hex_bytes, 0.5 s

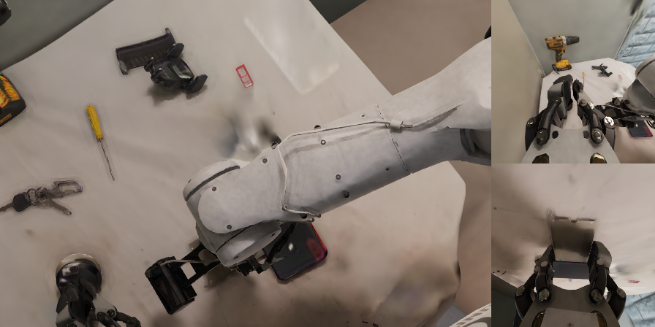R -25 939 140, -4 100 -2, -55 -1 84, 66. L -178 694 56, -43 13 89, 90 2 43, 0. Camera 955, 0 96 27, 100 0 0

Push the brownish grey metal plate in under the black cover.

8048037FE7FA7E780257C6D98CE86983C671770FFF
